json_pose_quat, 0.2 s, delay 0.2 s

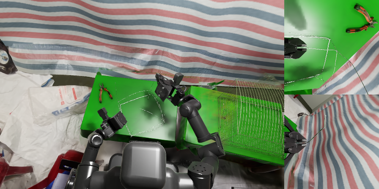R 642 -90 302, 82 54 -19, 42 -79 -44, 1. L 439 152 81, 68 -28 -68, 25 -77 58, 4. Camera 15 4 1340, 43 0 -90, 2 -100 1
{"right": {"position": [0.642, -0.090, 0.302], "rotation": [0.317, -0.771, -0.047, -0.551], "gripper": 0.001}, "left": {"position": [0.439, 0.152, 0.081], "rotation": [0.243, 0.886, 0.232, 0.320], "gripper": 0.004}}

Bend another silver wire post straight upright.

{"right": {"position": [0.656, -0.065, 0.303], "rotation": [0.251, -0.854, -0.078, -0.448], "gripper": 0.000}, "left": {"gripper": 0.000}}
